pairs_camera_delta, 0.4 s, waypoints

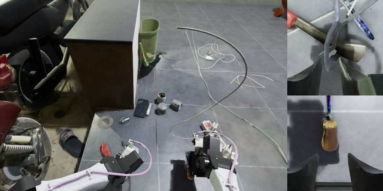R 241 355 700, -2 38 92, 100 4 0, 48. L -126 362 709, -9 26 96, 86 51 -6, 29. Camera 821, 3 -68 -74

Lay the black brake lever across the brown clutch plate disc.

R: position x=+1 y=-8 z=-3 rotation rx=+0.4 ry=+0.1 rz=+0.0 grip=+1 | L: position x=-13 y=+8 z=+14 rotation rx=+0.5 ry=-1.7 rz=+1.1 grip=-1
